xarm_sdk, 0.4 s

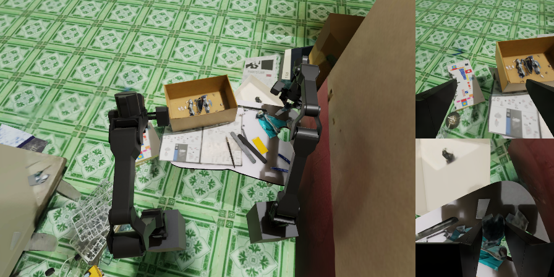R 474 -360 90, 12 -3 -99, -65 -76 -5, 22. L 353 235 292, 77 2 -64, 0 -100 -2, 86. Camera -119 43 971, 46 -3 -89, -8 -100 -1
right.set_servo_cartesian([473.7, -360.0, 90.3, -177.0, -6.5, -41.0])
right.set_gripper_position(216)
left.set_servo_cartesian([352.6, 235.5, 292.0, -178.0, -50.5, -1.3])
left.set_gripper_position(850)

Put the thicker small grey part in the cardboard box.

right.set_servo_cartesian([479.2, -238.6, 144.8, -175.4, -14.2, -25.0])
right.set_gripper_position(0)
left.set_servo_cartesian([352.5, 235.5, 292.2, -178.0, -50.6, -1.3])
